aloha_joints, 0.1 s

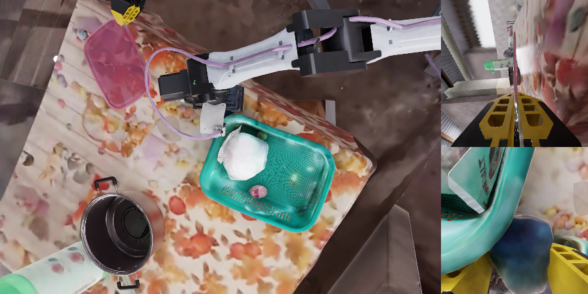R joints 130 149 130 -56 -14 -79, -389 175 -187, -36 4 -93, -47 86 21, 63. L joints 121 127 40 79 -63 84, -332 493 -127, -100 -7 -7, 7 -1 -100, 2. Camera -211 -134 696, -28 27 -92, 47 -80 -38
[2.116, 2.210, 0.694, 1.373, -1.096, 1.462, 0.02, 2.265, 2.595, 2.273, -0.977, -0.251, -1.372, 0.67]

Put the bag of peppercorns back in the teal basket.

[2.116, 2.210, 0.694, 1.373, -1.096, 1.462, 0.00, 2.242, 2.573, 2.248, -0.980, -0.257, -1.395, 0.58]
